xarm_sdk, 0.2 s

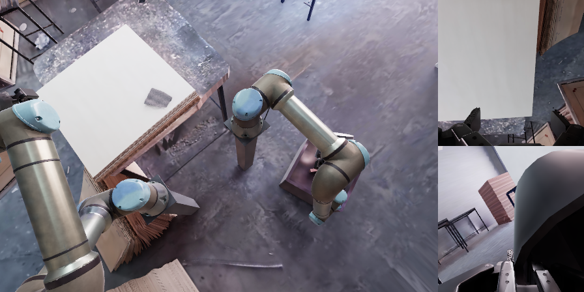R -339 -597 -388, 82 -56 -9, -53 -69 -50, 15. L 369 341 425, 50 0 -87, 1 100 1, 88. Camera -314 10 990, 30 -11 -95, -62 -78 -10
right.set_servo_cartesian([-338.7, -597.0, -387.9, -100.5, -59.3, -115.4])
right.set_gripper_position(144)
left.set_servo_cartesian([368.7, 340.5, 425.0, 179.6, 29.7, 179.5])
left.set_gripper_position(850)

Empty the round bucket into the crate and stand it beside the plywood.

right.set_servo_cartesian([-341.1, -595.4, -390.1, -97.3, -60.1, -119.2])
right.set_gripper_position(1)
